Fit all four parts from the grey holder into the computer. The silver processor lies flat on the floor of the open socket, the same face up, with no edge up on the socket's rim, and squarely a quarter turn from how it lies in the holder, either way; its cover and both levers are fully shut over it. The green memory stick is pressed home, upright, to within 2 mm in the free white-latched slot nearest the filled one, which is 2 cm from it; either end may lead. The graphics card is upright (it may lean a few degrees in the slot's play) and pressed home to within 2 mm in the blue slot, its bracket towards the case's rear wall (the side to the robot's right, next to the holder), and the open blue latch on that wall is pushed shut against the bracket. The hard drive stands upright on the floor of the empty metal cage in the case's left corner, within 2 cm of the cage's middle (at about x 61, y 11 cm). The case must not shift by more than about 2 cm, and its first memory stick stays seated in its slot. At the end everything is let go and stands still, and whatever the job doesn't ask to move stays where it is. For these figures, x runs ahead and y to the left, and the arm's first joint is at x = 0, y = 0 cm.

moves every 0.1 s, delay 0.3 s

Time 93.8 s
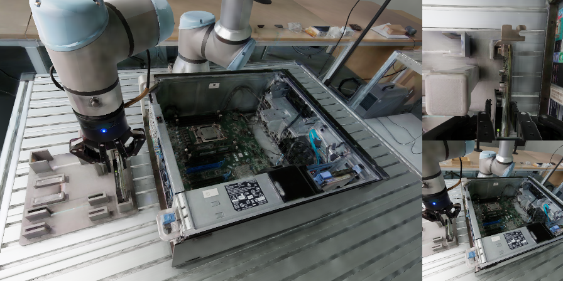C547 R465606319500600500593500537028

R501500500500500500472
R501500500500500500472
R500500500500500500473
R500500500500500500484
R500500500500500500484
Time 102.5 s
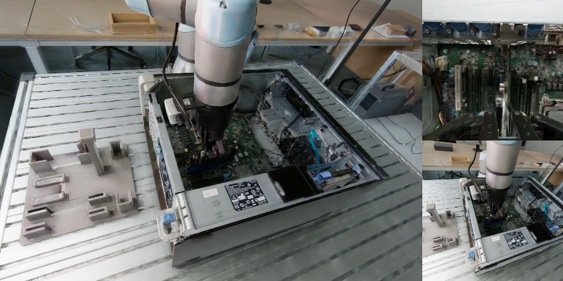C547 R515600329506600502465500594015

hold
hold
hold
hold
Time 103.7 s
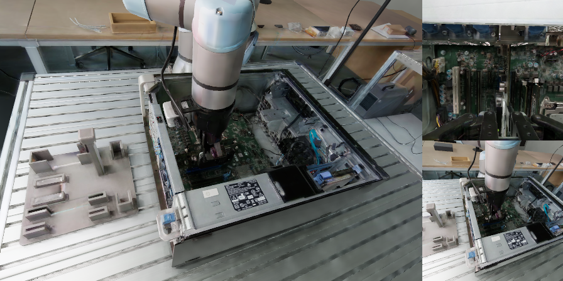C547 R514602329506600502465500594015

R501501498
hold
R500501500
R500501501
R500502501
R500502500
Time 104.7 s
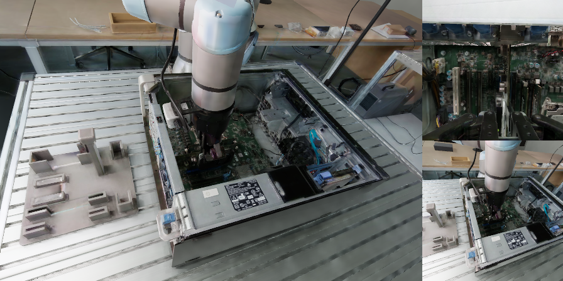C547 R514603329506600502465500594015

R501502501
R501503501
R500502500
R500502501
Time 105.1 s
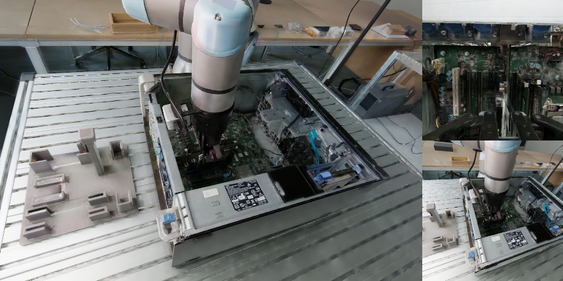C547 R514604329506600502465500594015

R500502501
R500502501
R500502501
R500500500
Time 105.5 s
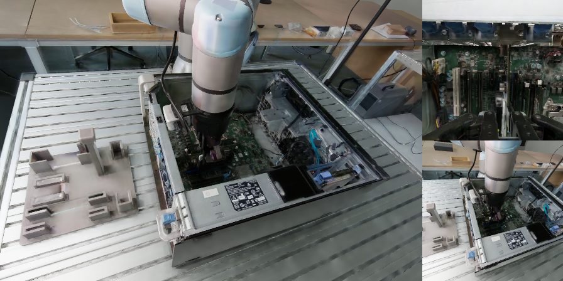C547 R514604329506600502465501594015

hold
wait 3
R500500500500500500520
R500499500500500500520
R500499500500500500520
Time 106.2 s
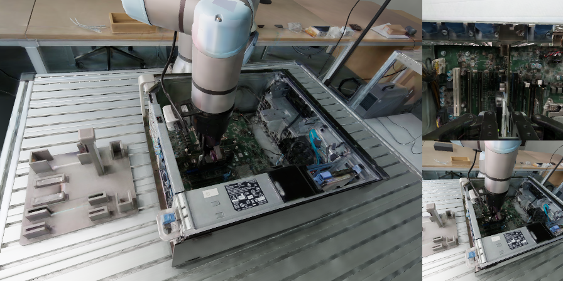C547 R514604329506600502465500594015

R500498500500500500510
R500490500
R500481500
R500471500
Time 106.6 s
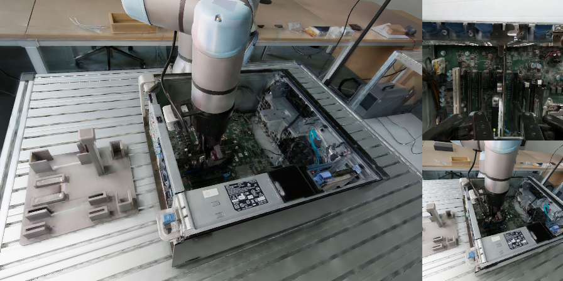C547 R514604329506600502465500594035

R500468500
R489460496499500500464
R479456493499500500464
R464458488499500500466
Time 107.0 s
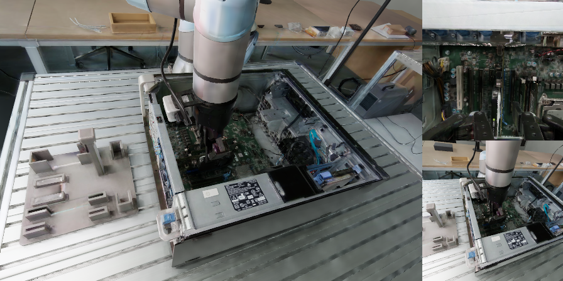C547 R514597329507600502465500594035

R458464486500500500484
R453468484
R453469484
R458473486
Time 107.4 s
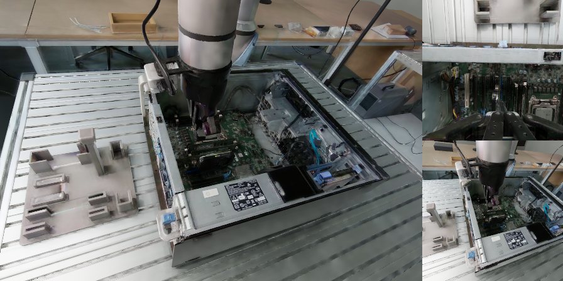C547 R506582326507600501465501594000

R462476487
R478486493
R490494497
hold
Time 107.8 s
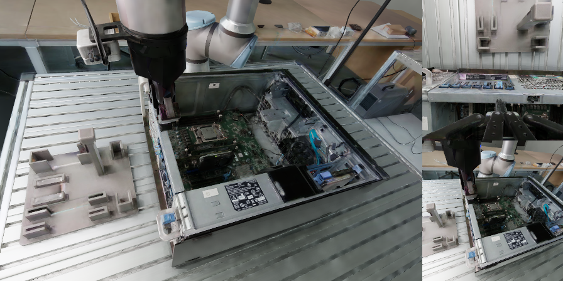C547 R490571320507600502465501594000

hold
R499520500504500493500
R496554499509500478500
R495565498511501471500
R496540498506501481500
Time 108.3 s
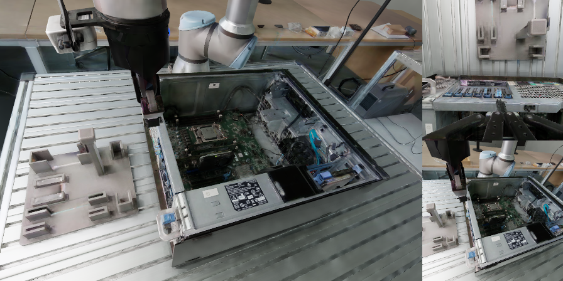C547 R486569319507600502465501594000

R499511499502501494500
hold
hold
hold
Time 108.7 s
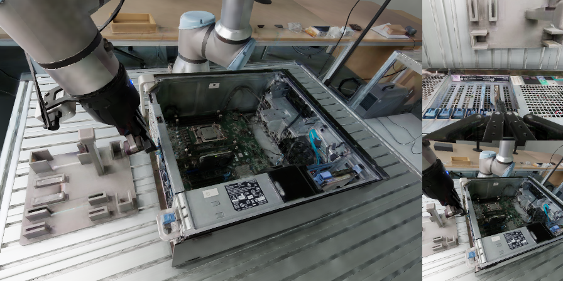C547 R485586318532594512466500594000

R500501500
R500503500
R500504500
R500505500
R500505500
R501505500
R501505500
R501505500
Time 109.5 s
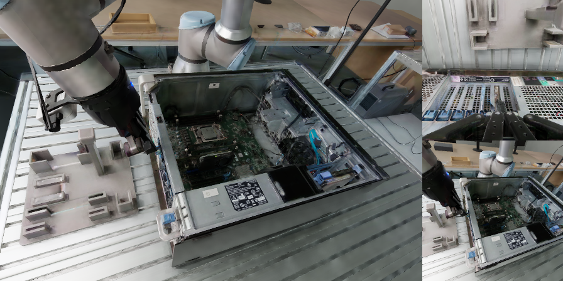C547 R485587318532594512466500594000

R501505500
R501504500
R501503500
R502503500
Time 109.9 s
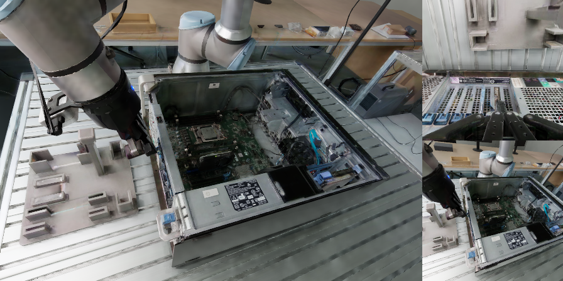C547 R485589318532594512466500594000

R502503501
R502503501
R501503500
R501503500
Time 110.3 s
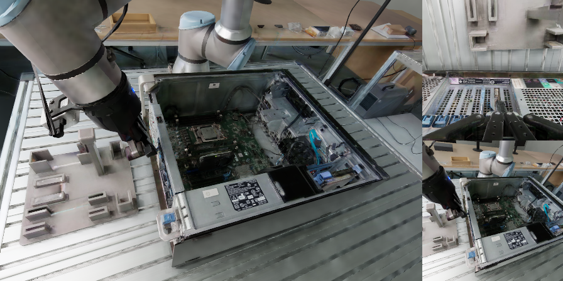C547 R485590318532594512466500594000

R502503500
R502503501
R502502500
R502503501
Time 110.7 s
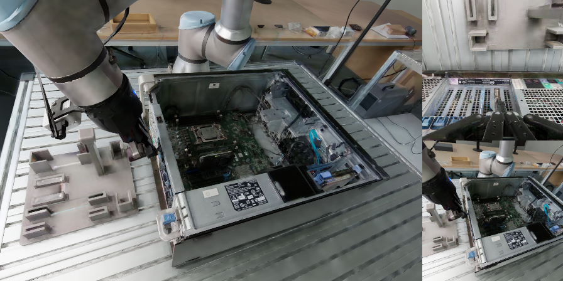C547 R485591319533594512466500594000

R502502500
R503502500
R503501500
R503502500
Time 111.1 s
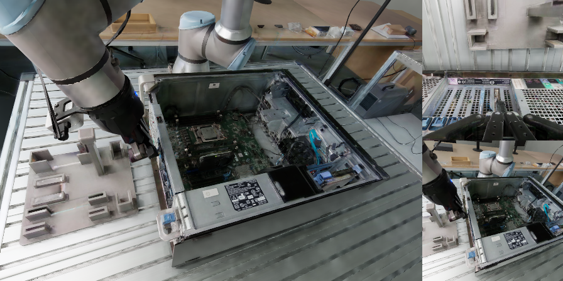C547 R486592319533594512466500594000

R502501501
hold
hold
hold
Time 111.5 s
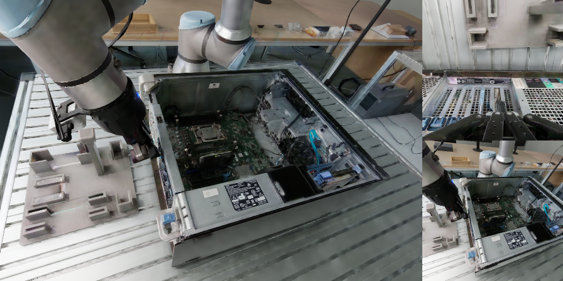C547 R487592319532594512466500594000

R494490498500500500540
R487480495500500500540
R484464494499500500540
R486456495499500500540
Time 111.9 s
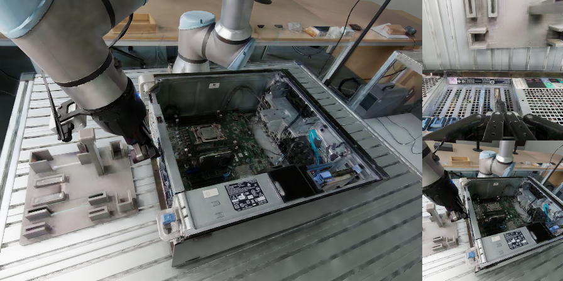C547 R486592319533594512466500594000

R490456497500500500540
R491461496500499501540
R495478498500499501533
R497490499499500501519
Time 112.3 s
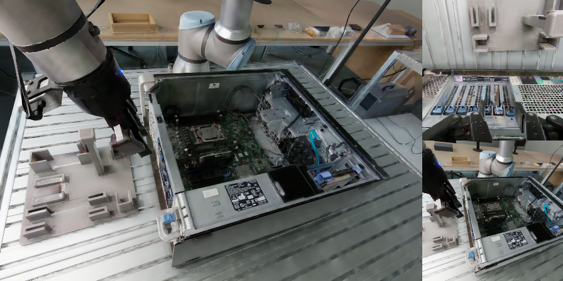C547 R482580317533594512466500594049

R500499501500500500506
hold
hold
hold
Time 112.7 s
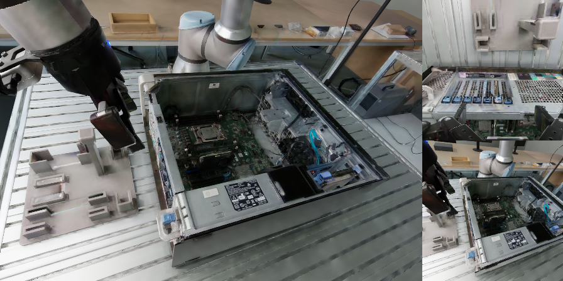C547 R480572316532594512466500594088

hold
hold
hold
hold
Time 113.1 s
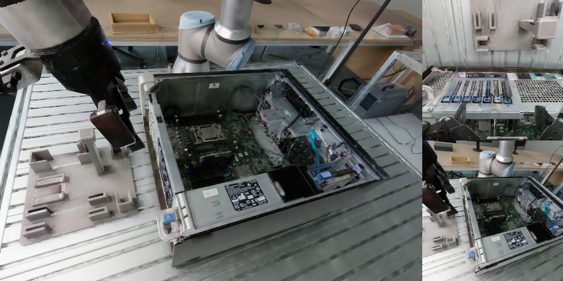C547 R480572316532594512466500594088

hold
hold
hold
hold
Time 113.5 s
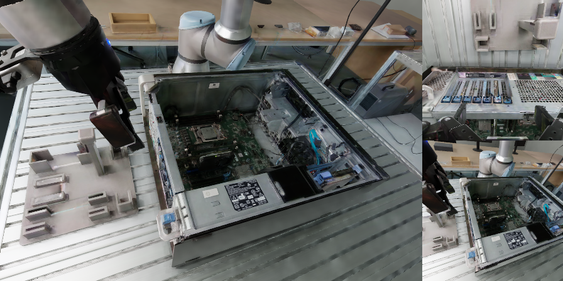C547 R480572316532594512466500594088

hold
hold
hold
